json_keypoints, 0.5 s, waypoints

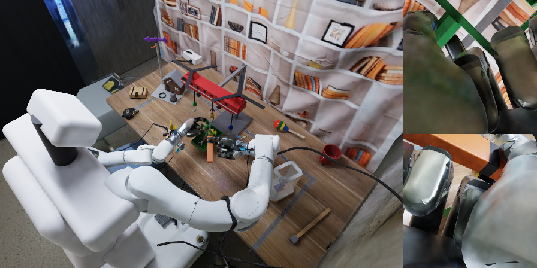R 438 -105 247, -58 81 -1, -12 -7 99, 13, tips -39 -150 239, -39 -173 240, -18 -139 143, 9 -133 147, 29 -139 138. L 531 -7 177, 71 -68 -17, 69 72 0, 14, tips -11 162 229, -13 184 229, 1 151 133, 23 148 131, 42 154 122. Camera -56 -562 1185, 42 43 -80, 72 -70 0
{"right": {"points": [507.2, -202.8, 248.4, 439.5, -103.9, 230.7, 435.6, -106.2, 263.2], "thumb": [-38.5, -150.5, 238.8], "index": [-39.4, -172.6, 240.0], "middle": [-17.8, -138.6, 143.2], "ring": [9.4, -133.4, 147.3], "little": [29.1, -138.6, 138.4]}, "left": {"points": [445.4, 75.1, 197.5, 542.3, 5.2, 177.1, 518.9, -19.0, 177.1], "thumb": [-10.8, 162.3, 229.3], "index": [-12.7, 184.0, 229.0], "middle": [1.2, 150.7, 133.0], "ring": [22.8, 147.7, 131.4], "little": [41.7, 153.9, 122.1]}}

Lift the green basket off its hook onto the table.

{"right": {"points": [507.5, -202.7, 248.6, 438.8, -104.4, 237.3, 436.5, -105.8, 257.1], "thumb": [-38.6, -150.2, 238.9], "index": [-39.2, -171.8, 239.7]}, "left": {"points": [440.2, 76.4, 198.5, 531.4, 0.4, 178.4, 517.4, -13.8, 178.3], "thumb": [-10.8, 162.2, 229.4]}}
